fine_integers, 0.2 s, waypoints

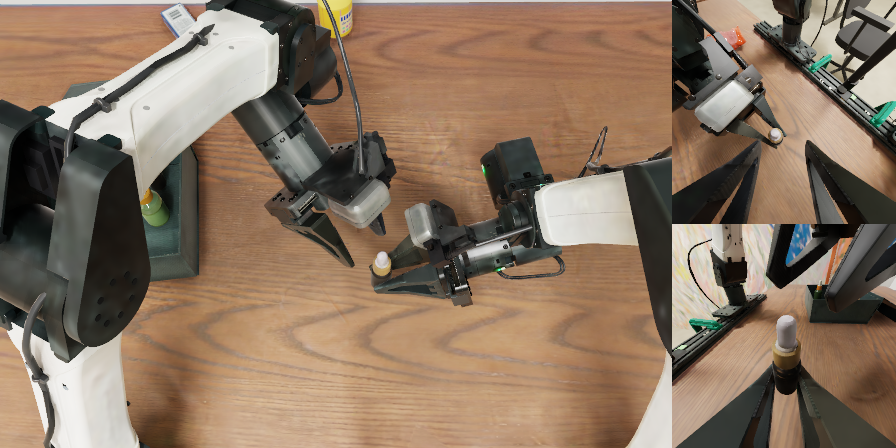R 246 -14 87, -22 94 -25, 98 22 -2, 22. L 253 11 165, -50 -54 -68, -77 64 5, 45. Camera 6 -4 711, 44 7 -90, 5 -100 -5
24568,-1427,8700,-12118,-14944,-9212,2170,25288,1079,16508,10194,-21096,3817,4543

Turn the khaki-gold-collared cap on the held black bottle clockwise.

24571,-1430,8688,-12125,-14948,-9208,993,26060,724,17270,9949,-21036,4422,4584
